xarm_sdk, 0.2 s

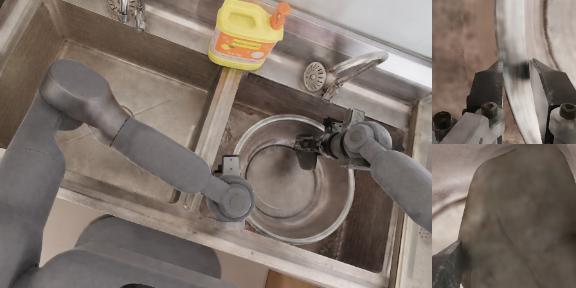R 486 -314 -121, 12 8 -99, 9 -99 -7, 69. L 298 -134 -105, 23 -18 -95, 30 -92 25, 17. Camera 141 54 852, 26 -10 -96, 30 -94 18
right.set_servo_cartesian([485.7, -313.6, -121.1, -175.8, -7.5, 4.9])
right.set_gripper_position(667)
left.set_servo_cartesian([297.6, -134.5, -104.7, 165.3, -9.2, 20.4])
left.set_gripper_position(160)

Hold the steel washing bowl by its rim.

right.set_servo_cartesian([453.2, -303.9, -138.3, -177.5, -4.1, 6.4])
right.set_gripper_position(277)
left.set_servo_cartesian([297.6, -135.2, -104.8, 165.2, -9.1, 20.4])
left.set_gripper_position(0)
